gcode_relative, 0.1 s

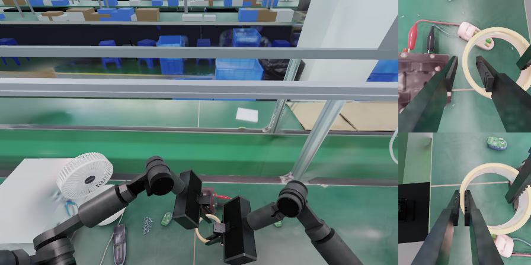R 376 -32 76, 5 57 -82, 100 -8 0, 6. L 457 -34 78, -3 -49 -87, -100 8 -1, 26. Base. Camera 144 0 742, 76 0 -65, 0 -100 0

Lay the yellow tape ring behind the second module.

T1 G91 G1 X0.0 Y0.0 Z0.0 A0.0 B0.0 C0.0 S0.0
T2 G91 G1 X0.0 Y0.0 Z0.0 A0.0 B0.0 C0.0 S26.3
